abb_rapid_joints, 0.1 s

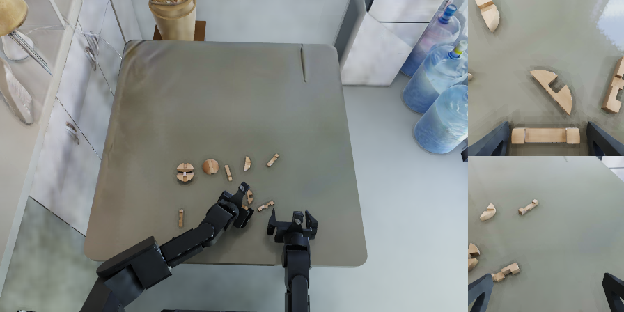R joints 5 4 -2 -105 -6 0 31, 439 -224 67, 93 1 -36, 0 -100 -3, 99. L joints 35 -7 -64 79 34 23 -51, 480 -71 15, 53 -37 -76, -57 -82 0, 69. Camera 78 -49 1154, 45 0 -89, 3 -100 1
T_ROB_R: MoveAbsJ [5.2,3.9,-1.6,-104.9,-5.7,-0.1,31.2], vmax, fine, tool0;
T_ROB_R: g_MoveTo 99.3;
T_ROB_L: MoveAbsJ [35.1,-7.0,-63.9,79.5,33.6,23.4,-50.6], vmax, fine, tool0;
T_ROB_L: g_MoveTo 68.7;

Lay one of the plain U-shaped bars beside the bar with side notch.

T_ROB_L: MoveAbsJ [35.0,-7.2,-63.8,79.7,33.6,23.6,-50.6], vmax, fine, tool0;
T_ROB_L: g_MoveTo 69.2;
